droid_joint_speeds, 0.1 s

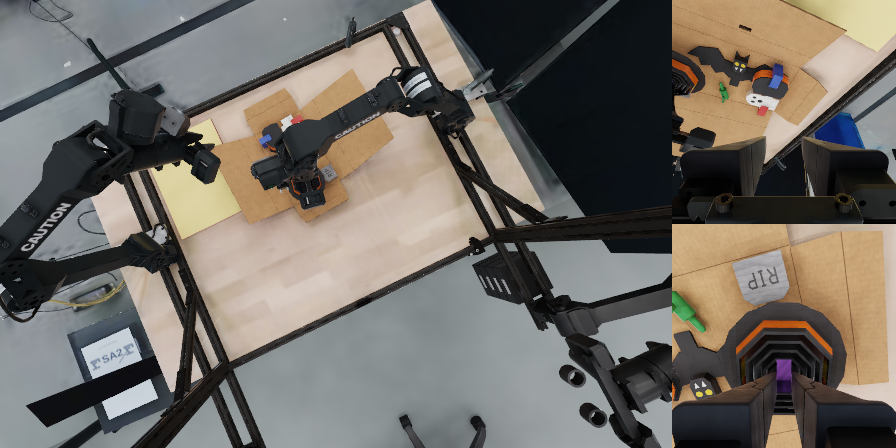R joints 0 129 115 -71 0 10, 9 -2 89, 0 7 -100, -98 17 1, 10. L joints 27 72 72 -55 -1 -1, 144 171 241, 26 -50 -82, 89 46 0, 30. Camera -201 4 871, 8 -3 -100, -43 -90 -1

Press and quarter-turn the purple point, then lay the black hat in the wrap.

[-0.14, 0.10, 0.11, -0.03, -0.01, -0.15, 1.00, 0.00, 0.00, 0.00, 0.00, 0.00, 0.00, 0.62]
